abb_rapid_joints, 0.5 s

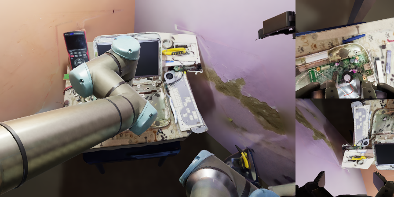R joints 45 -126 111 -94 -69 -41, 377 -368 424, 47 4 -88, -1 100 4, 88. L joints 38 -72 114 -119 -93 -35, 380 27 42, -17 16 -97, 27 96 11, 35. Camera 71 6 767, 44 -13 -89, -14 -99 8
T_ROB_R: MoveAbsJ [44.6,-126.1,111.0,-94.5,-69.4,-40.9], vmax, fine, tool0;
T_ROB_R: g_MoveTo 87.6;
T_ROB_L: MoveAbsJ [38.3,-72.2,114.0,-119.4,-92.5,-35.4], vmax, fine, tool0;
T_ROB_L: g_MoveTo 34.8;

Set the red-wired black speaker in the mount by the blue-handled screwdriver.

T_ROB_L: MoveAbsJ [38.4,-71.2,114.9,-121.3,-92.4,-35.1], vmax, fine, tool0;
T_ROB_L: g_MoveTo 34.7;
